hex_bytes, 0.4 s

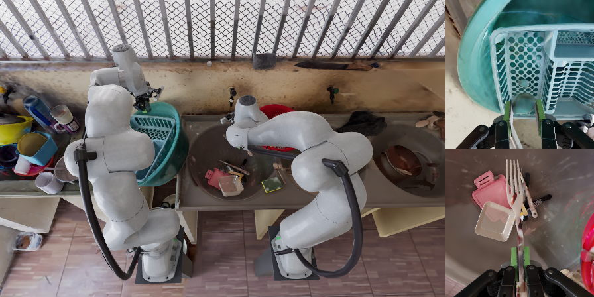R 104 1063 654, -2 100 1, 74 1 67, 9. L -362 926 779, 3 100 0, -24 0 -97, 33. Camera 1217, 1 86 51, 100 -2 0

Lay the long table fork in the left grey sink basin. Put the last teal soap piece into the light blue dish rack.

82488ECC57D88536D0FFF70081DBD37F38197DEFED
